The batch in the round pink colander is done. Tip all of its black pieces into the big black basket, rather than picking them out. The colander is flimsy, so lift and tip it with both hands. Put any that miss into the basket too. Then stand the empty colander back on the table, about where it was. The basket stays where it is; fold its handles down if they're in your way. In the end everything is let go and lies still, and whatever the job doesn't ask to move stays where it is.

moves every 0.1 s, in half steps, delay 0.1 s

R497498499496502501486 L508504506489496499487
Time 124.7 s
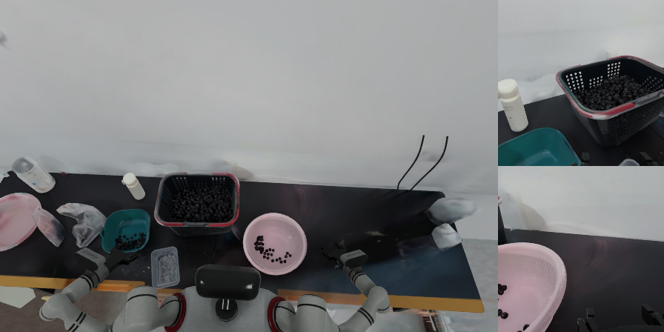C557 R595823356472558577595505531063e577775259 L388792343536558573589500455063e395771260

R495498497492502503486 L517510513479494499487
R492498496492502501491 L522510516477496499491
R495498497492502501500 L522510516481496500500
R495500497492502501500 L522510516485496501500
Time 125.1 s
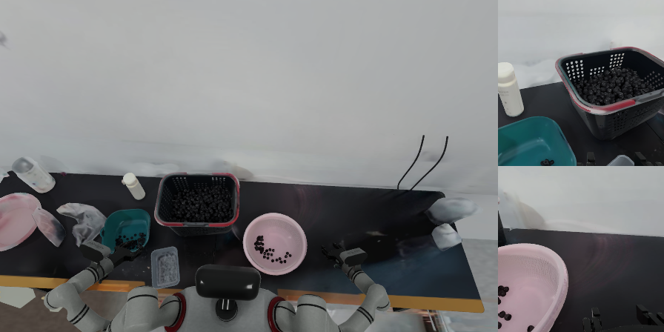C557 R594822356472560575595508529050e577774259 L391793345534567566591493460051e393770263

R497500497492502501500 L523510513485498501500
R495498497492502501500 L523508513485498501500e482490514
R495498497492502501500 L522508516485498501500e482490514
R497498499 L512504511492498501500
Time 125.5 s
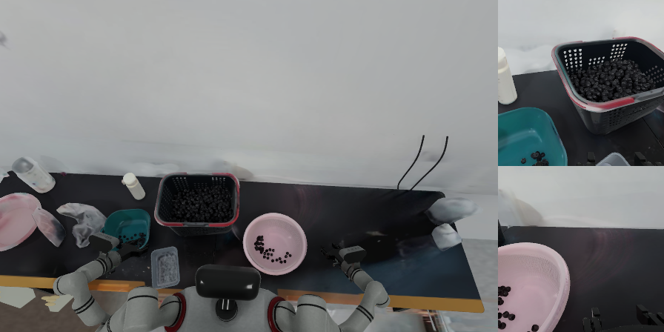C557 R593822355473564572596511526050e578774259 L396796348533573559592487464051e390770266

R497498499496500501500 L514504510494498502500
R495498497494502502500 L518508511492496501500
R495498497494502500500 L525508513489498499500
R495498497494502500500 L523510513489498499500
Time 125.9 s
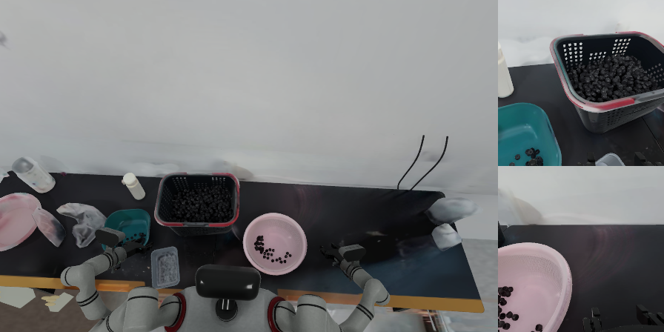C557 R592822355473566570596514524050e579773259 L400797350532577555593485467051e389769270

R497500497492502501500 L523508513490500501500
R496498499492502501500 L525508513490498501500
R496498499494502500500 L525508513490498501500e488490521
R495498497494502502500 L525508511489500499500e487490519
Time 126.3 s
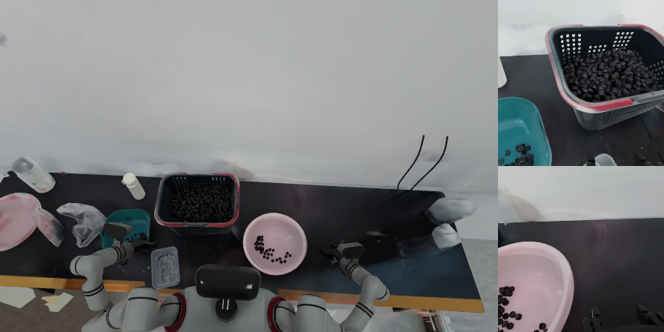C557 R591821355474570567596516522050e580773260 L405799352531581549594482470051e387769275

R495498497492502503500 L523506511492498501500
R496496499492500501500 L525508511492498501500
R496496499494500500500 L527508510489498499500
R495498497494502500500 L527508510489498499500
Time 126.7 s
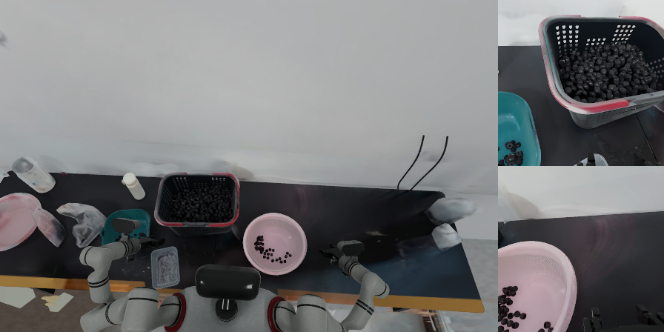C557 R590821355473572564596519519050e581772261 L410801354531584544594479473051e385767280

R495498497492502501500 L527508510492498501500e489488525
R495498497492502501500 L526508508492498501500e489486523
R497498499 L517504507494500500500
R496498499494502502500 L518504509494500500500
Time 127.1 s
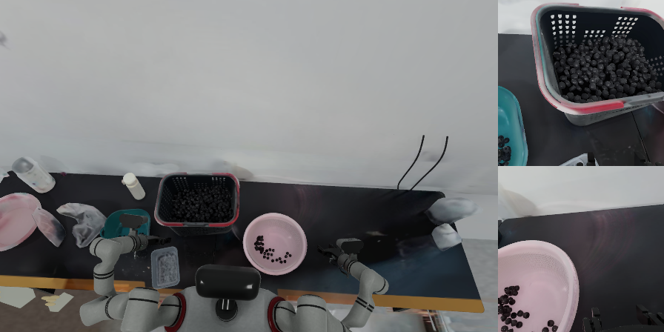C557 R589820354474575561596521516050e583772262 L415803356531587539594477477051e384766286

R496498499492502503500 L523506507489496499500
R494496500492502501500 L527506506489498499500
R495496497492502501500 L527506506492498501500e495488529
R495496497492502501500 L527506506492498501500e494486527
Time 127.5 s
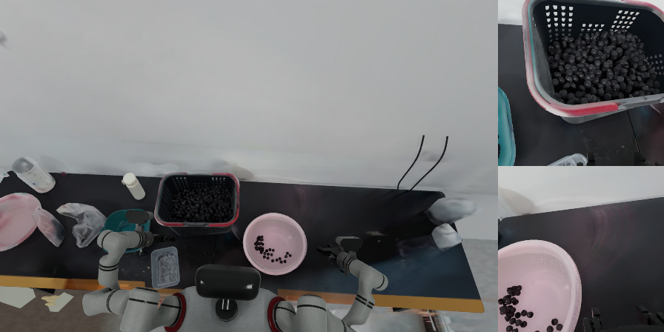C557 R587820354473578557596523513050e584771263 L420804357531589533595475480051e385765292

R495498497492502501500 L526506508492498501500
R493498498492502501500 L527506510489498499500
R497498499494502500500 L519504506492500501500
R497496499494500500500 L522504503494500500500
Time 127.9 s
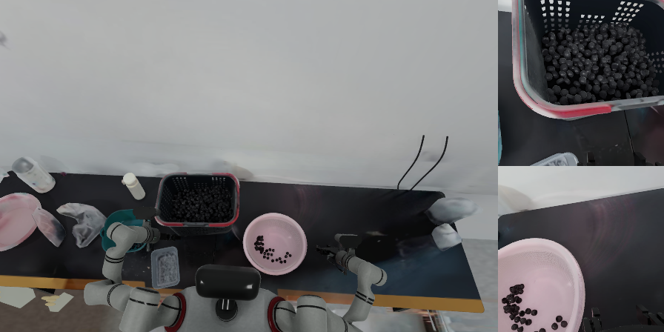C557 R586819353474580553596525510050e586770266 L425805358530591528595474484051e385763298

R495496497492502503500 L526506502491496499500e499488521
R493496498492502503500 L530506503489498497500e498484526
R495498497492502501500 L527504506491498499500
R496498499492502501500 L529506505491498499500
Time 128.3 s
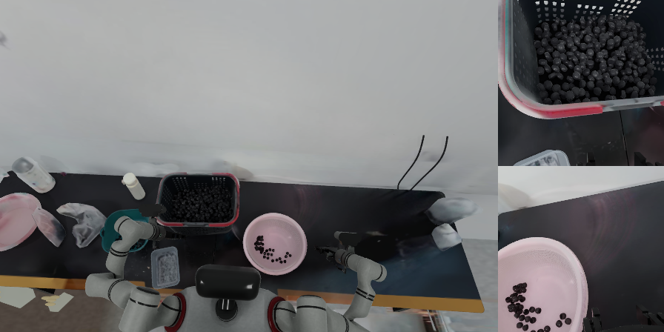C557 R585819353473583549596528507050e587769268 L430807359530593522595472488051e386761303

R496496499492502501500 L530508503489498499500
R495496497490502501500 L530506503489498499500
R497498497492502501500 L522504503494498500500e502488520
R496498499494502502500 L521504501494498500500e502486518
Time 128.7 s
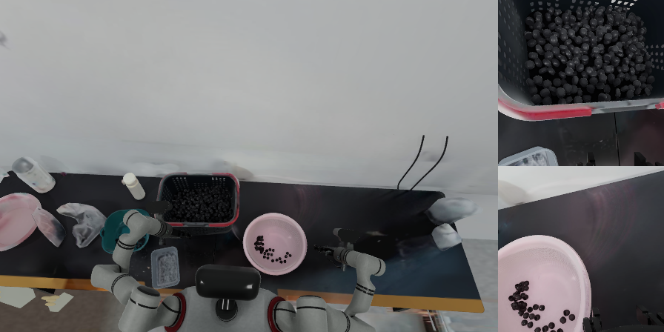C557 R583818353473585545596529503050e589768271 L436808359530594516595471492051e389760309

R495498497492504503500 L524504503491498499500
R493498498490504501500 L530504503491498499500
R495498497492502501500 L534506499491498499500
R495498497492502501500 L532506500489498499500
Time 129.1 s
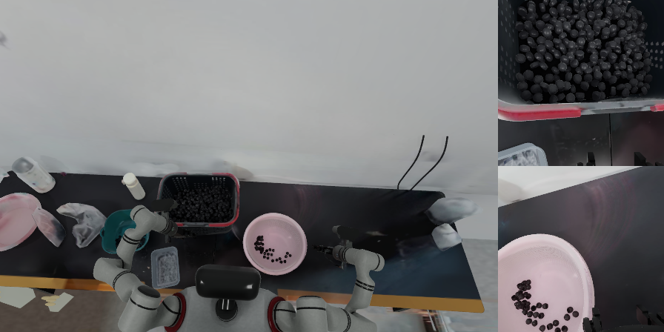C557 R582818352472587541595531499050e590767274 L441809359531595511595470495051e391759314

R495498497491504503500 L532506500489498499500
R494498500491502503500 L532504500489498499500e513488525
R496498499494502502500 L523504501493498498500e506486517
R495498497494502500500 L520502504493498498500
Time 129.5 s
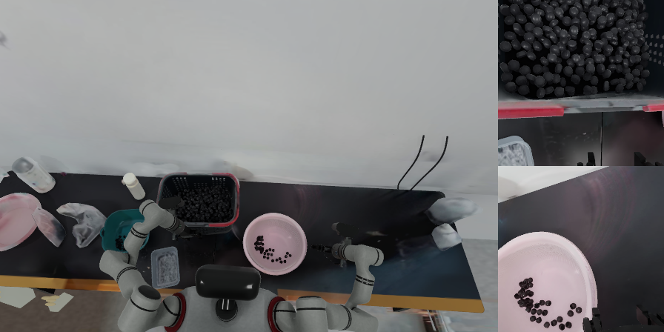C557 R581817352471589536594533495050e591766277 L447810359531595504595469499051e394758319

R494498496492502501500 L523504501491498499500
R494496500492502501500 L533504498491498499500
R493498498491504503500 L533506498489498499500
R493498498491502503500 L531506498489498499500
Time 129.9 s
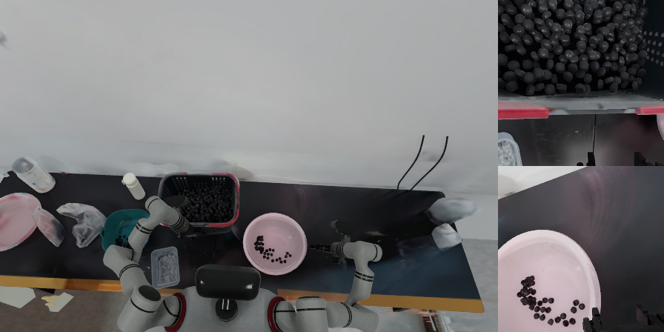C557 R579817351471590531594533491050e592765280 L451811359532595499595468503051e397756322

R495498497491502503500 L531504498489498499500
R493498498492502503500 L531504498489498499500
R495498497494502500500 L523504499493498498500
R495500497494502500500 L525504498
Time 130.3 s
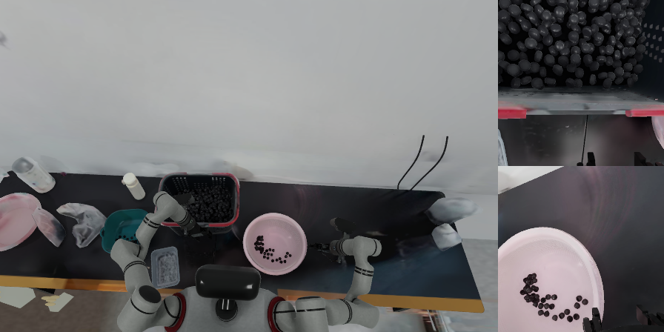C557 R578817351469591527593535487050e593763284 L457812359532594493595468507051e402756326

R496500499492502503500 L528506497498500501500
R493500498491504503500 L533504498496500499500e517494513
R493498498490504501500 L532504500e516494511
R493500498492502501500 L530504501
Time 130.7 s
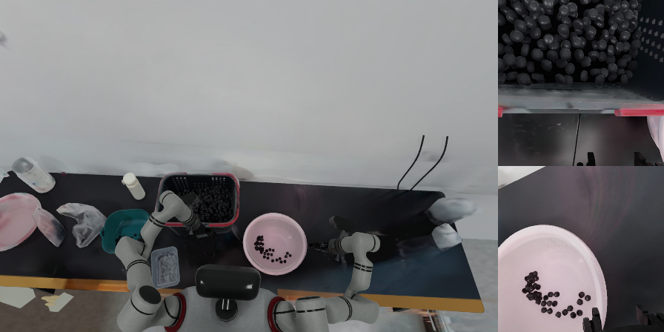C557 R576817350468592522592535483050e593762287 L462813359532594491594468509051e406755328

R496500499492502503500 L532506500498500501500
R495500497491504503500 L531506498
R495500497494502500500e510486505 L525504500
R496500499494502500500e511484503 L523504499
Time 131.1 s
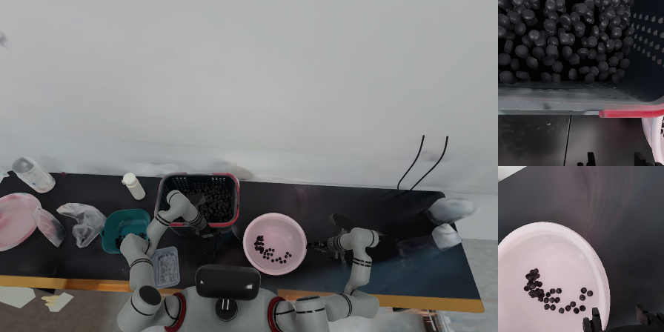C557 R574817350467593517591536479050e593761290 L468814359532594490595469509051e409755330

R497500499494504502500 L527504499
R496500499492504503500 L533506498
R493502498492502503500 L534506499
R494502500492502503500 L532506500
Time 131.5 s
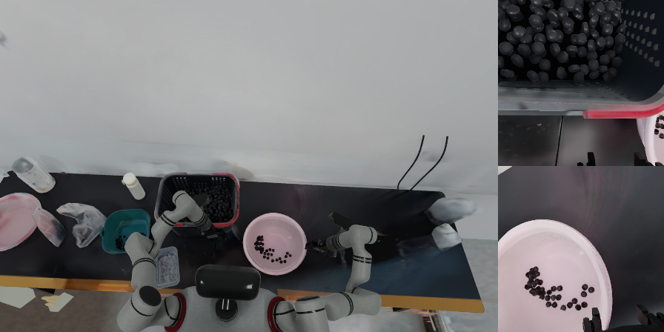C557 R573817349466593513590536475050e594759291 L473815359532594490595469509051e413756331

R493502498492502503500 L532504500
R493500498492502501500 L531506498
R496500499494502500500e508486506 L523504499
R497502499494502502500e510484505 L523504499
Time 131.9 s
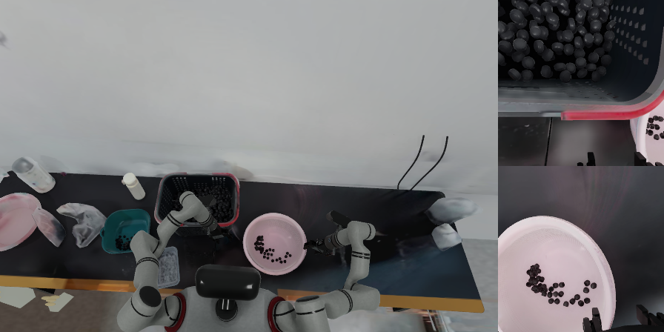C557 R572817349465593508589536472050e594758294 L479816358532594490595469509051e417756332

R498502501494504502500 L527506499
R496504499492504503500 L534506499
R494502500492502503500 L532506500
R495504497492502503500 L532506500
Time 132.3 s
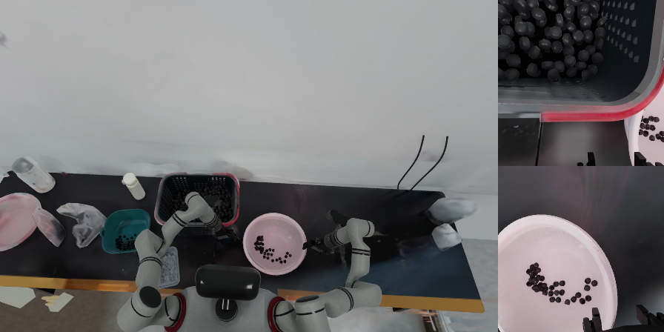C557 R571818349464593505588536468050e595756296 L484817358532594490595469509051e421756333

R496504499492504503500 L532506500
R495504497492504501500 L532506500
R496502499 L521504499
R496502499494500502500e504488507 L521504499
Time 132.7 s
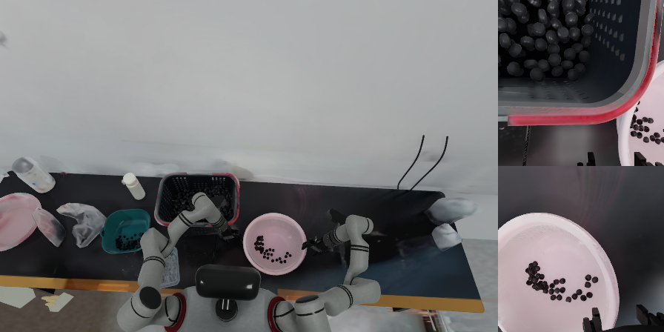C557 R570819349463593501587535465050e594755299 L490819358532594490595469509051e425755333

R495504497492502503500e505486509 L523504501
R496502501494504502500 L527504499
R496502501494504502500 L523504501
R497502499494502502500 L521504501
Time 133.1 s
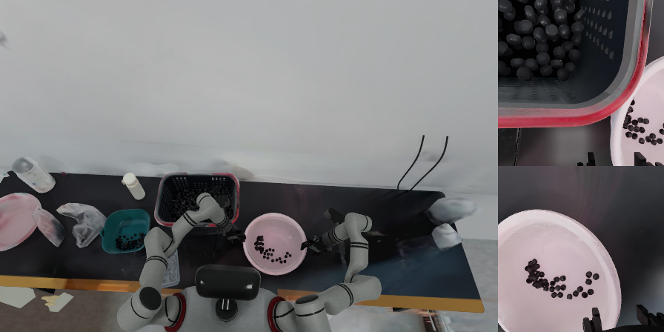C557 R569819348461592497586535462050e594753301 L493819359532594490595469509051e428755334

R496502499494502502500 L520504502
R496504499 L519504500
R496504499496502501500 L516504499
R497504499494502502500 L515504499
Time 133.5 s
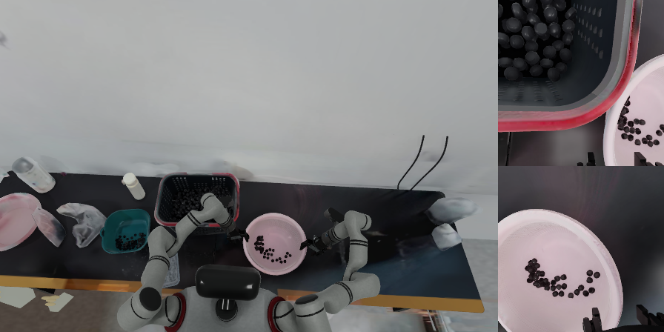C557 R568820348460592495585535460050e593753302 L497820359532594490595469509051e431754334

R497502499 L513504502
R497502499496500499500 L513502502
R497502497494502500500e503488508 L513502500e500488506
R496502499e504488507 L513502500e500488506
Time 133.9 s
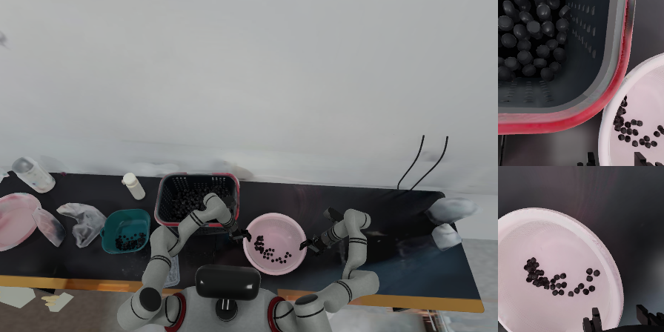C557 R567820348460591492584534458050e593752304 L499821359532594489595469509051e433754335

R499500503498502501500 L509500503
R499502503496502501500 L509500503
L511502501
R498502501496502501500 L513502500
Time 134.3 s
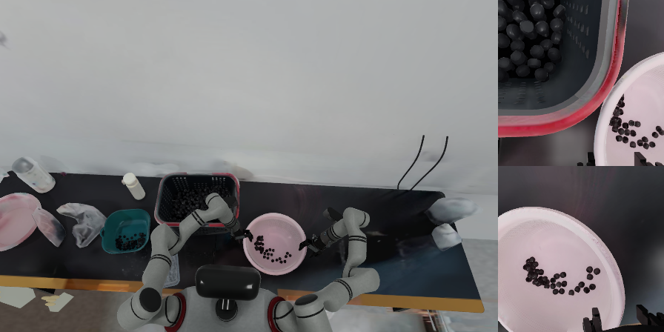C557 R567821348459591490583533456050e593751305 L501821360532594490595469509051e434752335

L510502499
R495504497494502502500 L506502500
R492506496491502503500
R492506496491502503500
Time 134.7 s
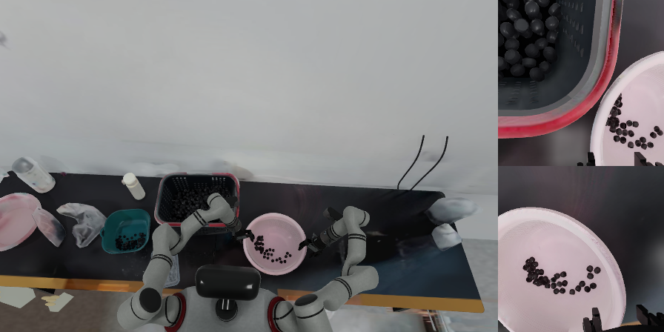C557 R566821347457590487582533453050e592750307 L502821360532594490595469509051e435752336

R496502499 Le493492504
Le493492504
hold
hold
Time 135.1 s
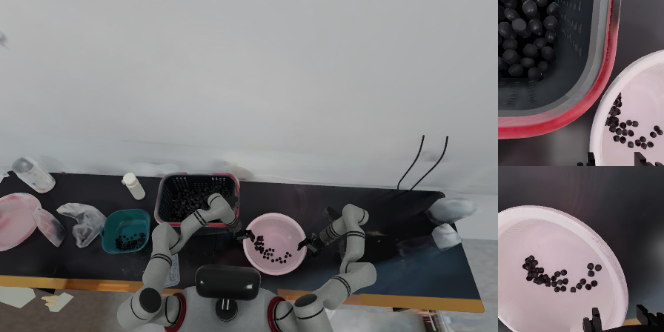C557 R565822347456589485581532452050e591750309 L503821360532594490595469509051e434751336

hold
hold
hold
hold
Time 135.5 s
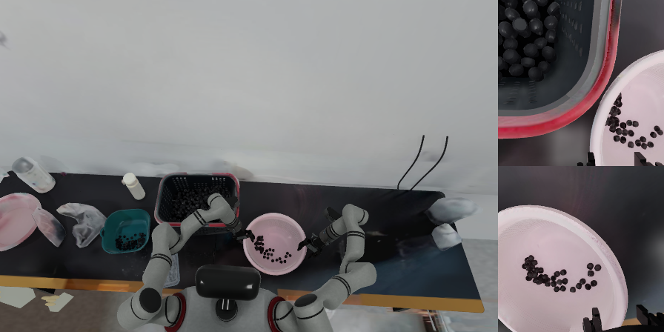C557 R566822347456589485581532452050e591750309 L503822359532594490595469509051e434751336

hold
R497512499 L499512498
R496524499 L499524498
R495528497 L499530496
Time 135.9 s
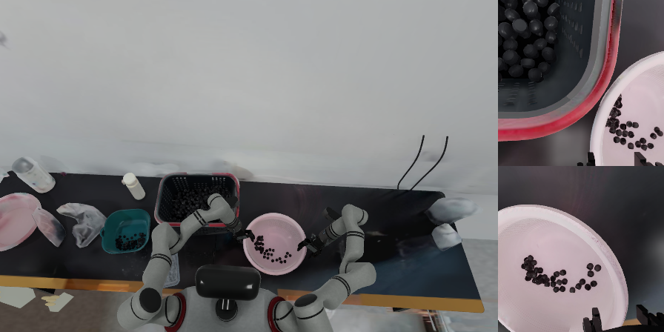C557 R565823347456589485582532452050e591750309 L503823360532594490594469509051e434751336

R495526497 L500528494
R497524499 L500526494
R498516501 L499516496
R496514499 L501514497
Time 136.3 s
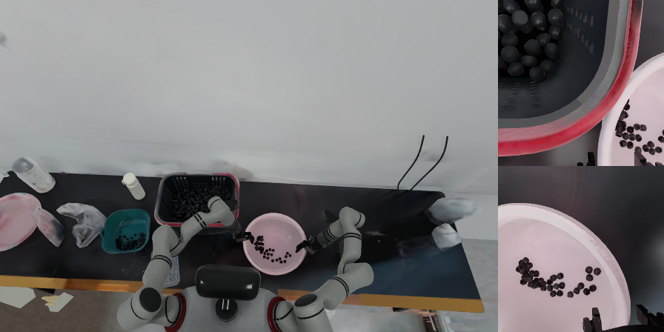C557 R564828347456589485582532452050e589752309 L502828359532594490595469509051e434754335

R493516498 L505516496
R494516496 L506520494
R495514497 L507518496e496498501
R496514499 L505516496e495494504
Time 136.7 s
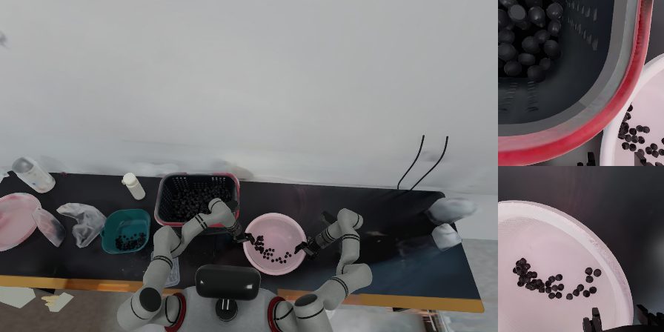C557 R563831346456589485582532452050e589754308 L503831359532594490595469509051e435754334

R496512499 L504510501
R496512499 L502510499
R496510499 L503510497
R496510499 L505510496
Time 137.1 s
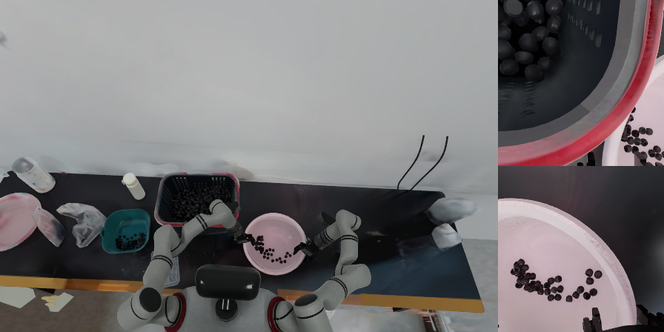C557 R562833346456589485582532452050e588755308 L504833359532594490594469510051e435754334

R497510499 L503510497
R497508499 L503508497
R497508499 L503510497
R497508499 L503510497e495496504
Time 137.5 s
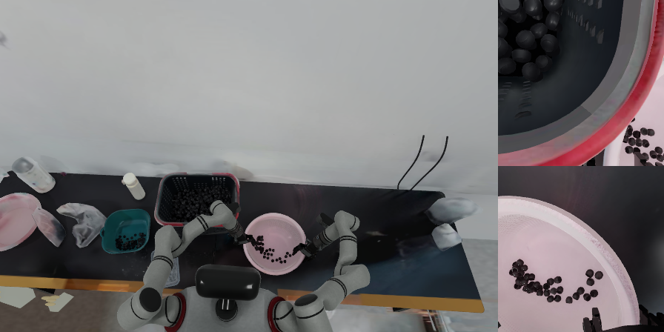C557 R561835346456589485582532452050e588756308 L504835359532594490594469510051e436754334

R497510499 L505510496e495494504
R497510499 L504508501
R496510499 L504508499
R495510497 L505508496
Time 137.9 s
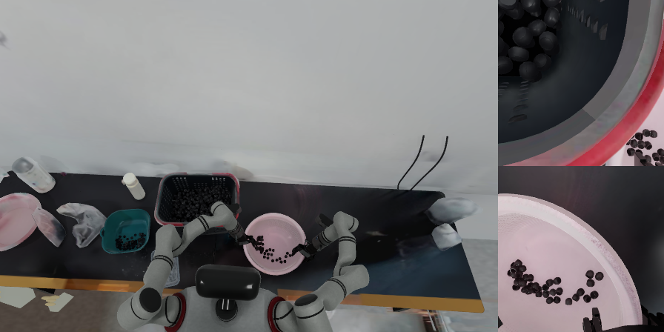C557 R561836346456589485582532452050e587757308 L505837359532594490594469510051e436754334

R497506499 L505508496
R500502500498500501460 L501504497500500500460
R501502502500500500460 L501502497500500500460
R501500502500500500461 L501502497500500500461
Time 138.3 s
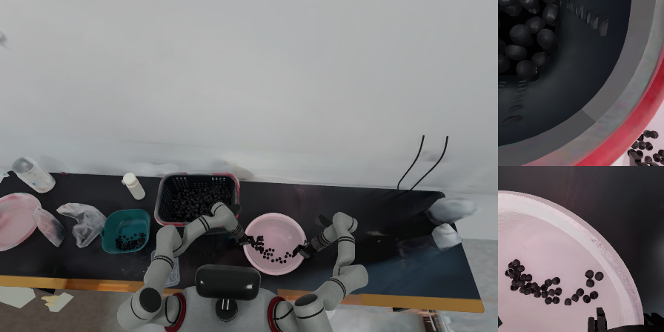C557 R560837345456588484582532452029e587757308 L505837358532594490594469510030e436754334

R500500500500500500480 L499502498500500500480
R501500502500500500495 L501502497500500500494
R501500502500502500495 L499502496500502500495
R501500502500502500495 L499502496500502500495
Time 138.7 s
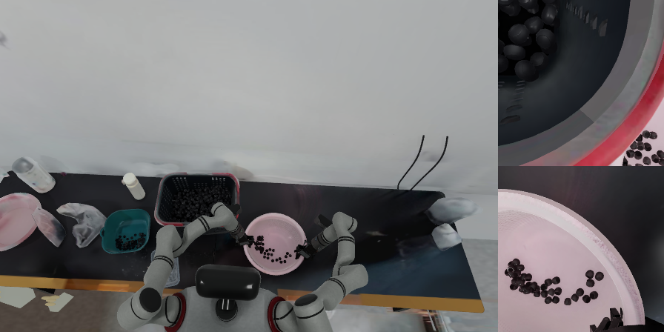C557 R560837345456588484582532452005e586757308 L506837359533594490594468510006e436754334

L499502496
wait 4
R499488503 L497488499
R499476503 L497476499
R497478505 L496478501
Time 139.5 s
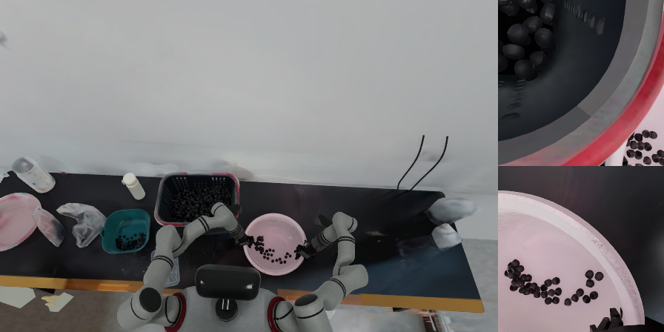C557 R560836344456588483581531451006e587757308 L505836358533594490594468509006e436754334

R498476507 L497478503
R498472507 L497472503
R499468509 L497468505
R498466507 L495468504
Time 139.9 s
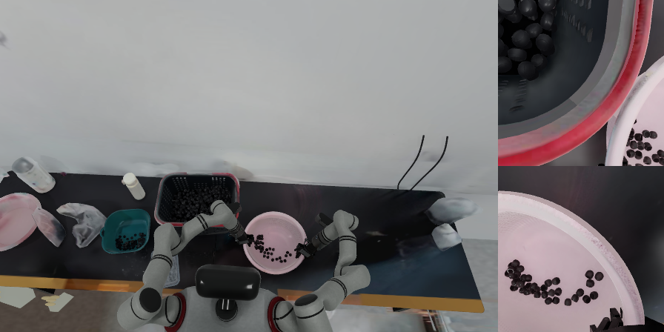C557 R560832345456588483581531451006e588756308 L505832358533594490594468509006e435752335

R498470507 L497470503
R496470508 L495470504
R497470509 L495470504
R497468511 L496468506
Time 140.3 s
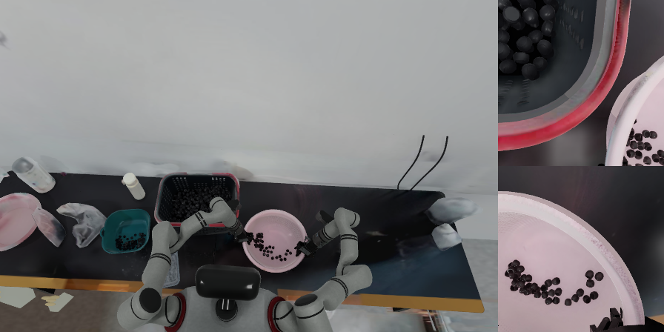C557 R559826345456588483581531451006e589754308 L504826359533594490594468509006e433750337

R497466509502496499494 L495468504
R497466509 L495466504500498500495
R497468509 L495468504
R497468509 L495468504
